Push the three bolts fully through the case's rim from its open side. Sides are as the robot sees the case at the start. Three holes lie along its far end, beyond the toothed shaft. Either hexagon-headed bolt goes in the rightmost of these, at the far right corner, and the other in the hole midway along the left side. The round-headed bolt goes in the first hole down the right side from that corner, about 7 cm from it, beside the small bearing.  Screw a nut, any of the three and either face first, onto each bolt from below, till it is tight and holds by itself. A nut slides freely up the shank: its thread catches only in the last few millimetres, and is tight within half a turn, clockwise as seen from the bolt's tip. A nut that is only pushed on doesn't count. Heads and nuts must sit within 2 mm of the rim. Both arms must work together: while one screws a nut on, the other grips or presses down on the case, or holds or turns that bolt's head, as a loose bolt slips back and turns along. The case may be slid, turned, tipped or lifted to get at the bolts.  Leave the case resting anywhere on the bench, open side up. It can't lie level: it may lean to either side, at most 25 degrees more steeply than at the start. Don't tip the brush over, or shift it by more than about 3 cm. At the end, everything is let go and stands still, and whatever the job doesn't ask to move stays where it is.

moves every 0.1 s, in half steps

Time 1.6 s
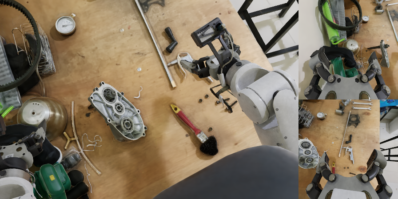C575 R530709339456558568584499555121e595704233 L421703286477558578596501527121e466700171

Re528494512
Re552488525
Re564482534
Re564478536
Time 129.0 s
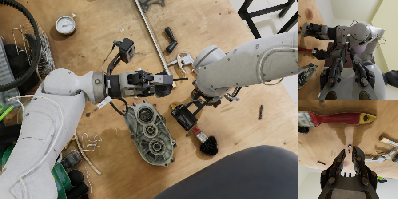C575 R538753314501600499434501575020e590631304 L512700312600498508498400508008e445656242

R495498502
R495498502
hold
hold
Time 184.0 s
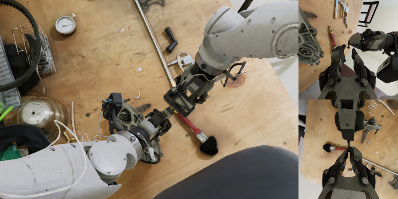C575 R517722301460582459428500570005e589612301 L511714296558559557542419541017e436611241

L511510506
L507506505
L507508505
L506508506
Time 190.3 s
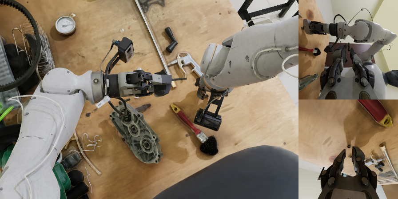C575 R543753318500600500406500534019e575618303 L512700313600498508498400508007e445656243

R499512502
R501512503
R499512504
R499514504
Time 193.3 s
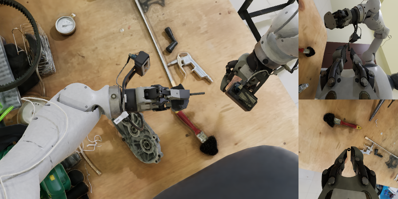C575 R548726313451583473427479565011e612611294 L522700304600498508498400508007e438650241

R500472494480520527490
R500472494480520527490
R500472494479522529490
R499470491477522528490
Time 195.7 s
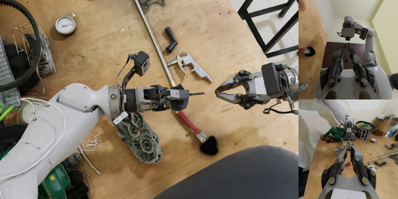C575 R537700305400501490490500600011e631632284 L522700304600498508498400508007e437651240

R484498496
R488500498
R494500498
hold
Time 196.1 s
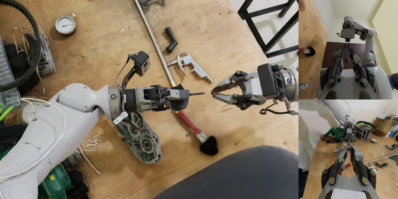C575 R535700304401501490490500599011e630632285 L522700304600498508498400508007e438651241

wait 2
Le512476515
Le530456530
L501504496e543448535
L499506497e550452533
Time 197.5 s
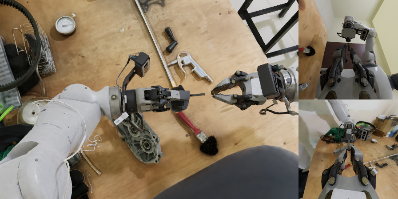C575 R535700304400500490490500600011e630632285 L522700303600499508498400508007e452639249

L498496506
L499498502
hold
hold
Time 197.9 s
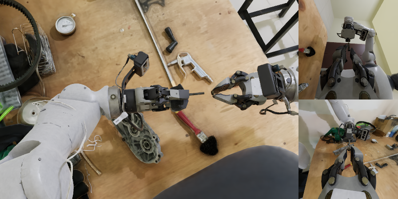C575 R535700304400501490490500600011e630632285 L521700304600499508498400508007e452638250

hold
hold
hold
R491500501
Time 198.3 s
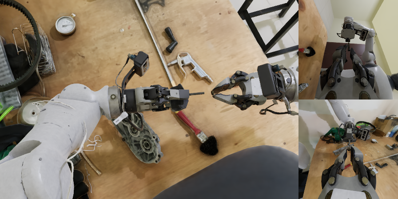C575 R535700304400501490490500600011e630632285 L521700304600498508498400508007e453638250

R485502501
R479502499499500502490
R480502497
R488502498
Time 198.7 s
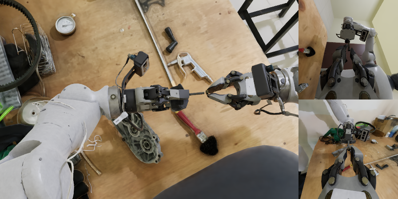C575 R531700305400500491491500600011e628632287 L521700304600498508498400508007e453638250

R490500498
R492500499
R492498497
R494498498
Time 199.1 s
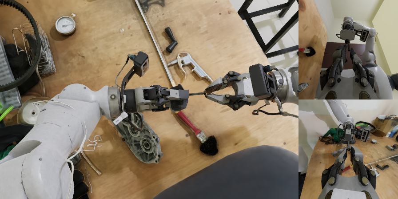C575 R530700304400500491491500600011e627632288 L521700304600499508498400508007e453638250

R494498500
R494498500
R494500500
R494502498
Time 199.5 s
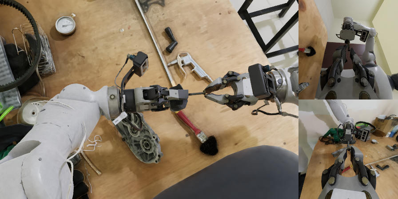C575 R530700305400500491491500600011e627632288 L521700304600499509498400508007e452638250

R495500496
R496498494 L504498499
R495496496 L504498499
R492496497 L504498499
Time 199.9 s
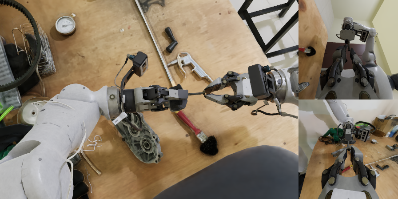C575 R530701305400500492492500600011e627632288 L521700304600499509498400508007e452638250

R494496498 L504498499
R494496498 L504498499
R494496498 L504498499
R494496498 L504498499
R494496498 L504498499
R494496498 L504498499
R494496498 L504498499
R494496498 L504498499
R494496498 L504498499
R494496498 L504498499
R494496498 L504498499
R494496498 L504498499
R494496498 L504498499
R497494497 L504498499
R499492496 L504498499
R499494497 L504500499
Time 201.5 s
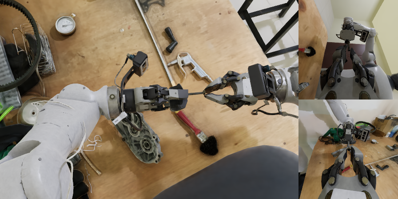C575 R530700304400500491491500600011e627632288 L521700304600499509498400508007e452638250

R497496501 L504500499
R499500504
R499502504
R497504501
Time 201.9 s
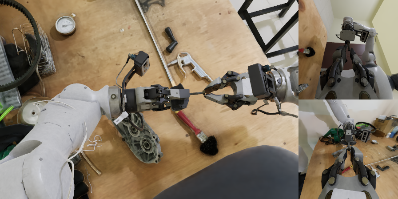C575 R530700304400500491491500600011e627632288 L522700304600498509498400508007e453638250

R497506501
R500504500
R501504498
R501502496
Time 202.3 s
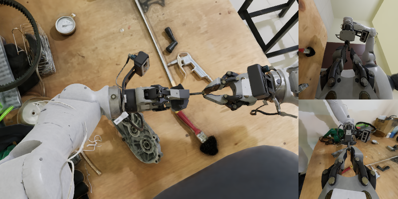C575 R529700304400499491491500600011e626632289 L522700304600498508498400508007e453638250

R499500496
R501496498
R501494498
R500496500
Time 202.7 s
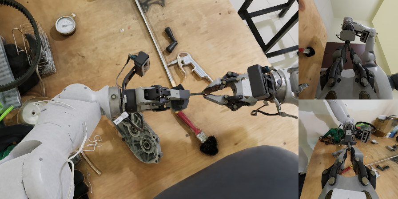C575 R530700304400500491491500600011e627632288 L522700304600498508498400508007e453638250

R499496502
R497498501
R496502501
R497502501
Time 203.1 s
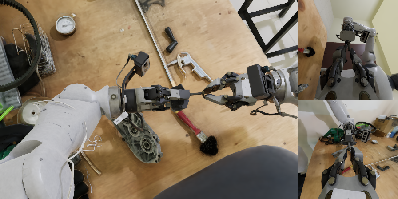C575 R529700304400500491491500600011e627632288 L522700304600498508498400508007e453638250

hold
hold
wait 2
R494500500
R487500500
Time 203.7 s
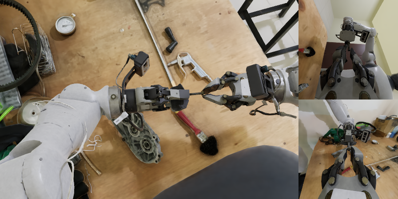C575 R529700304400500491491500600011e626632289 L522700304600498508498400508007e453638250

R485500499
R492500499500500500514
hold
hold
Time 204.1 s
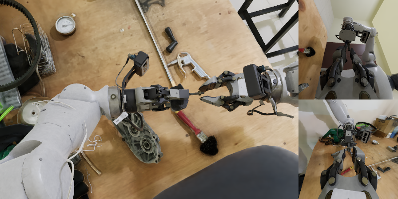C575 R527700304400500491491500600022e625632289 L522700304600498509498400508007e453638250

R498500499500500500493
R498500499500500500491
R500500500500500500494
hold
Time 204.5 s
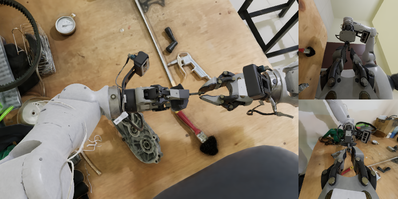C575 R527700304400500491491500600015e626632289 L522700304600498508498400508007e453638250

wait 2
R500500500502500484500
R500500500503500467500
R501488504504500465500
R500486506506500466500
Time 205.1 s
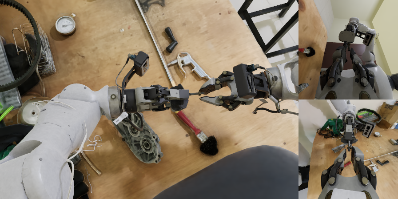C575 R527702304403524490490501600015e631626283 L522700304600498508498400508007e453638250

R501486504507500464500e537476456
R499486504505500463500e525472467
R497482503506500466500
R497488501507498464500
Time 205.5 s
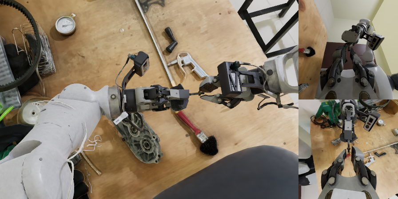C575 R528702304414550492491501600015e634619278 L522700304600498508498400508007e453638250

R499492502507498462500
R502494501505498462500
R501494498505498462500
R500496500506498460500
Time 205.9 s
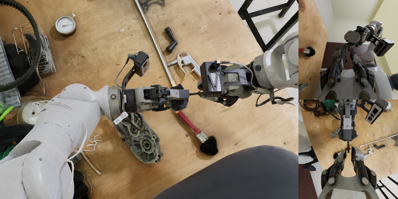C575 R528702304431572494492501600015e626605281 L522700304600498508498400508007e453638250

R500496500506496460500
R500496500506496460500
R499498497506496460500
R499498497506496460500
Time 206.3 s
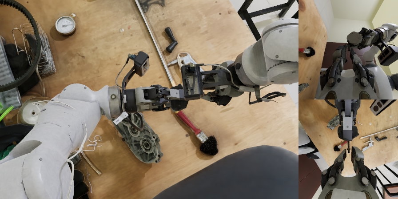C575 R529702304455589495492501600015e613593283 L522700304600498508498400508007e453638250

R500500500504498478500
R499500504502498494500
hold
hold
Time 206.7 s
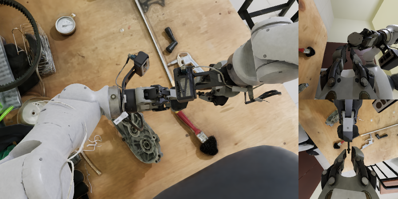C575 R528702304460592496491500600015e607589283 L522700304600498508498400508007e453638250

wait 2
R504500501
R506500502
R504500501500500500486
R502498501500500500486
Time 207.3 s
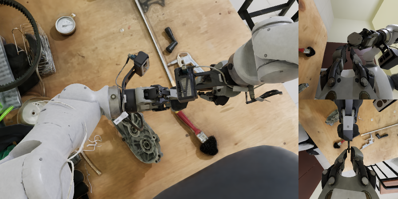C575 R529702304461592496491501600011e608589283 L522700304600498508498400508007e453638250

R501498503500500500490
R501500503500500500490
R501500503500500500490
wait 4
R510500502
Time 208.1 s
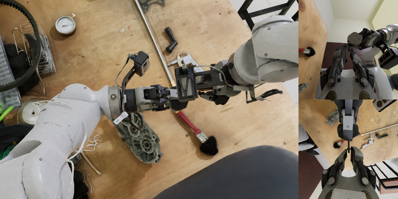C575 R529702304461592495490501600011e608590283 L522700304600498509498400508007e452638250

R520500503
R535500502
R548500503 Le481508493
R552498502 L483494500497490514494e470454495
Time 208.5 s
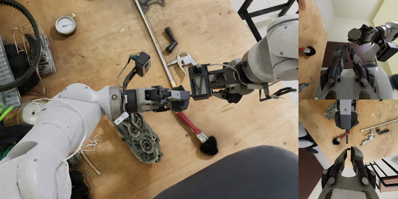C575 R538702305461592496490501600011e614591280 L522700303600501509500400508007e451636249

R552498502 L463484508496476524494
R511514500510500514490 L456478503497478531494
R470532495518498526490 L458482499497478533494
R453542483517496530490 L462482499497478533494
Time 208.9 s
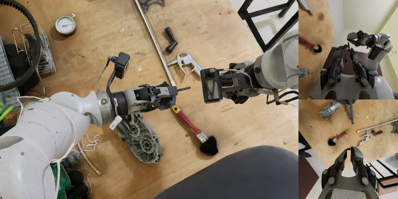C575 R539704307453588503490491599011e621595278 L514697305595518525516402512007e451617249

R456546482514496531490e532574524 L463482497497480533494e509402476
R456548480514496531490e527578525 L460492494497480531494e501418473
R454546481516498531490 L457496491498478529494
R458542481514498526490 L455522477497482526494
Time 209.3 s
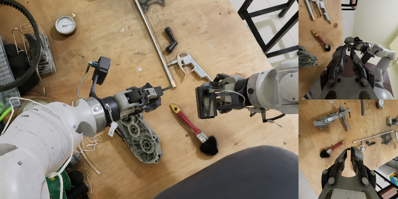C575 R529714306433572515491472596011e626611284 L504696304581541541536409520007e455599245

R466540481511496523490 L456538469496486522494e503478491
R472532488508496518490 L464542470496488518494e486492493
R476532489509498516490 L465538472499488515494
R471530492512498519490 L462544469499490515494
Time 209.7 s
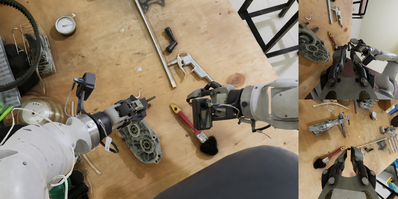C575 R522719305423560520494461592011e623621289 L495704299570552549545414525007e456597244

R472534488510498519490 L460550464496490516494
R469538487512496519490 L464554465496490516494e488512504
R466540488513496522490 L466556464496490516494e477518504
R473536486509496516490 L477540475499492508494
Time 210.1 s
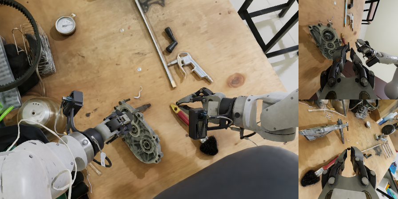C575 R516725305414545525500452588011e617632295 L486714293560560554552420531007e456600245

R471536485509496516490 L490538481
R468530488514496520490 L495540490e466532505
R473534486511496517490 L496536492e453530500
R483522488504496508490 L501516498
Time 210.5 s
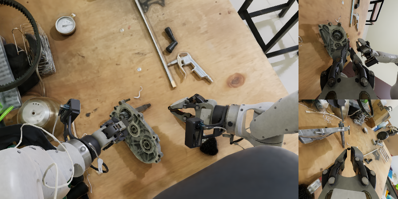C575 R512731303409533526504445583011e610643298 L483722291558561554553421532007e451605246

R486516493504498508490 L506504500
R482510498507500511490e496540494 L508500501e462500486
R485516495505500508490e496542492 L508498501e453500483
R488512498504500508490 L507494505
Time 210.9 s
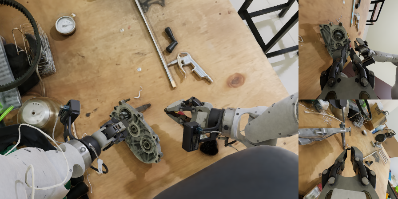C575 R509733303407526527507441581011e609649297 L483722291559561554553421532007e446606244

R486510497504498508490 L509496503
R486508497504498508490 L506500500e459504483
R487510495504500508490 Le448504479
R489508496504500506490e502528490 L499494504
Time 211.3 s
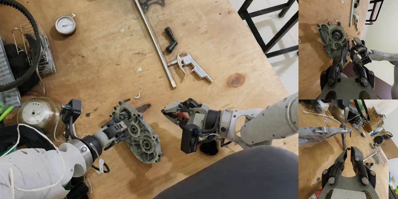C575 R507735302406521526509439579011e607654297 L484722291559560554552421531007e442606243

R493504495e508518490
hold
hold
hold
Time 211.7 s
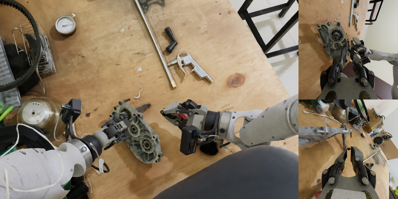C575 R507735302406520527509439578011e608656296 L484722291559560554552421531007e441606242

hold
hold
hold
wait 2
L503504503
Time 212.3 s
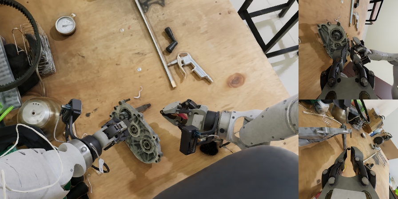C575 R506735302406520527509439579011e608656296 L484722291559560554552421531007e440607242

L507508505
L508508507
L508508507e481512493
L507508509e477514492
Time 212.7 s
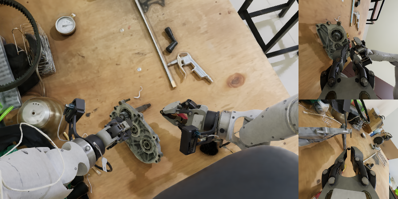C575 R506735302406520527509439579011e608656296 L486724292559561553553421531007e439609242

L507506509
L506504506
L501502503
hold
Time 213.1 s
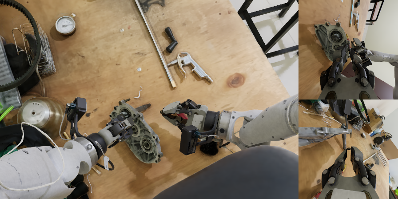C575 R506735302406520526509439579011e608656296 L487724293559560554552421531007e437610242

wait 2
L502500501
hold
L504500501
L504502501
L504502501e488504493
L504502501e486504493
L502500501498500499494
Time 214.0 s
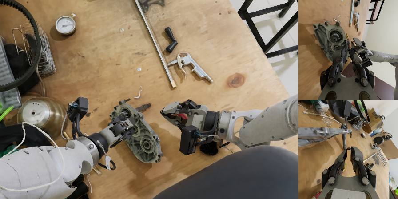C575 R506735302406520526509439579011e608656296 L487725293559560553553421531007e436611241

L502500501
L501500504496506499494
L501502504493510495494
L497502508493510495494
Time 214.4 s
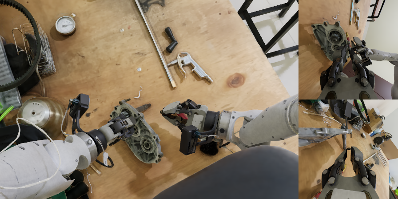C575 R506735302406520526509439579011e608656296 L488725294563561548553421531007e436612241

L497502508493510495494
L498502506495506496494
hold
hold
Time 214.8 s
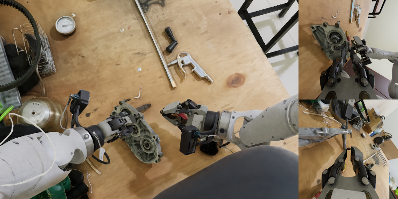C575 R506735302406520526509439579011e607656296 L487725294566561543553421532007e435613241

hold
hold
R485510505499496502490 L503502503494498500494
R471518509497492503490 L506504506486498497494
R478512509499494504490 L505502504491500497494
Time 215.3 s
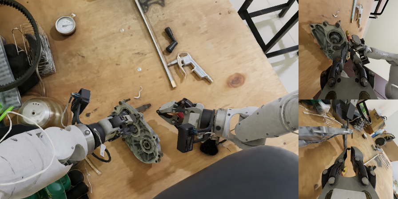C575 R503737303405519523508440580011e605658296 L488726295566563540551422536007e435613241

R481512506499494502491 L507504505500498500494
R479516505499494502490 L508508507501496503494
R476512508499494502491 L511508506
R485508505e495516496 L507506505501500503495
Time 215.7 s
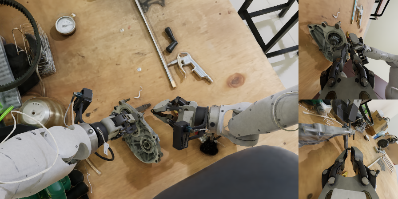C575 R499740304403518519505441581011e602660296 L489727296565564542552423537007e435614242

R492502504e502512494 L507508505501498503494
L509508505501496503494
L511510506501496504494
L509508505
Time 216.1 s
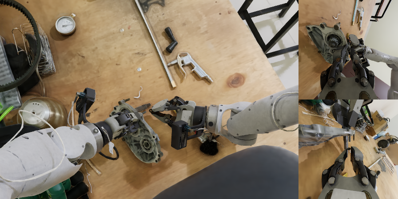C575 R499740304403518519505441581011e602661296 L491729297562565544553424538007e437615243

L507506505
L509508505
L507506505
L504504501
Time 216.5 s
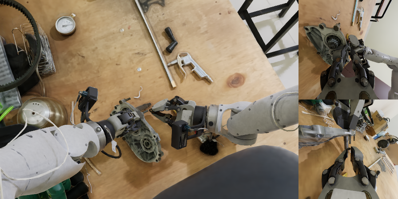C575 R499740304403518519505441581011e602661296 L492730298562565544553424538007e438616243

hold
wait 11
R494492498
R486484497
R486482497
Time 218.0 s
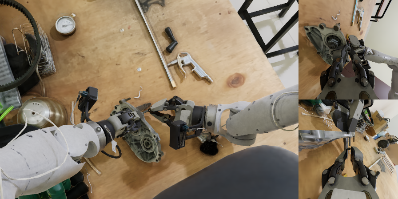C575 R498739304404518519505441581011e602661296 L492730298562565544553424538007e438616243

R491488497
R494494498
R494494498
R495496496
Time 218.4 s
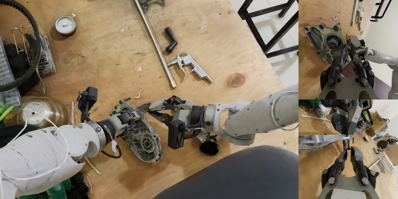C575 R497738304404518519505441581011e602660296 L492730298562565544553424538007e438616243

R496498494
R498496495
R500496494
R499494496
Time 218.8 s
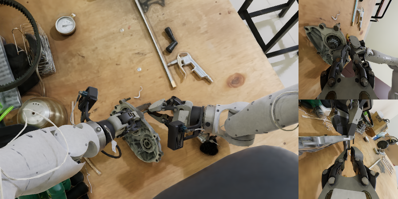C575 R497737304404518519505441581011e602660296 L492730298562565544553424538007e438616243

R500494500
R498496499
R497498497e504508495
Re504508495
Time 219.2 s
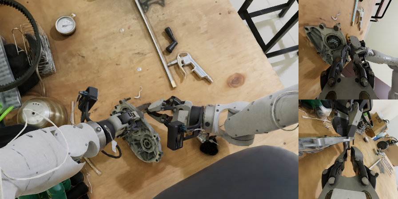C575 R496737303403518519505441580011e603660296 L492730298562565544553424538007e438616243

hold
hold
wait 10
R493492495498498499491
R484484490496494499491
